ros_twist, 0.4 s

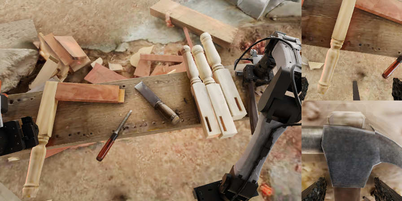R 366 -517 14, -2 2 -100, -33 -94 -1, 55. L 272 293 297, 45 1 -89, 1 -100 0, 94. Camera 49 10 799, 41 -11 -91, -26 -97 0

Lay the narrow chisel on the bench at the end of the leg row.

right_twist: {linear: {x: 0.000, y: 0.086, z: 0.204}, angular: {x: -0.03, y: -0.03, z: -0.07}}
right_gripper: {position: 0.055}
left_twist: {linear: {x: 0.000, y: 0.000, z: 0.000}, angular: {x: 0.00, y: 0.00, z: 0.00}}
left_gripper: {position: 0.094}
